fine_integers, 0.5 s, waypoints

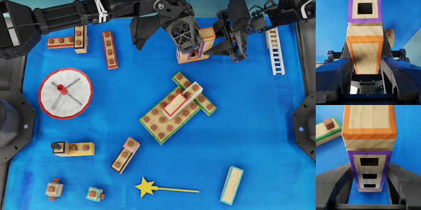R 240 -126 51, -19 84 -51, 98 21 -2, 31. L 231 -86 131, 11 -49 -86, 98 21 1, 31. Camera -174 -5 791, 30 2 -95, 2 -100 -2
24010,-12559,5090,-13985,-17086,-7809,3104,23120,-8612,13064,16891,20951,-4483,3065

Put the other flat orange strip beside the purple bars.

24012,-12562,5094,-13995,-17074,-7805,0,23044,-7288,10033,17464,21394,-3844,0
